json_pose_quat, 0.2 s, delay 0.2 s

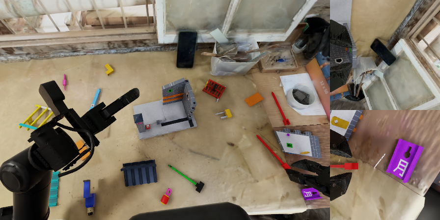R 211 -441 26, 40 23 -89, -49 87 1, 30. L 436 89 234, 70 -59 -41, -7 -62 78, 30. Camera 164 16 718, 40 -3 -91, -7 -100 0
{"right": {"position": [0.211, -0.441, 0.026], "rotation": [0.230, -0.243, 0.940, 0.065], "gripper": 0.030}, "left": {"position": [0.436, 0.089, 0.234], "rotation": [0.413, 0.827, 0.136, 0.355], "gripper": 0.030}}

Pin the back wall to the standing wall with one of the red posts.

{"right": {"position": [0.215, -0.437, 0.019], "rotation": [0.230, -0.242, 0.940, 0.066], "gripper": 0.000}, "left": {"rotation": [0.413, 0.827, 0.135, 0.355]}}
